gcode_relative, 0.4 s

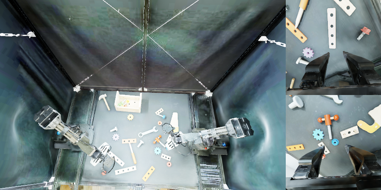R -32 -211 101, 3 23 -97, 64 -75 -16, 59. L -125 241 91, -2 -17 -98, -84 54 -8, 37. Camera -213 -5 1246, 44 0 -90, 3 -100 2

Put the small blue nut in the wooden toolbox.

T1 G91 G1 X-14.4 Y-5.6 Z-12.9 A-3.8 B2.5 C-5.1 S51.2
T2 G91 G1 X-48.0 Y12.1 Z0.3 A2.4 B1.2 C-9.6 S35.8
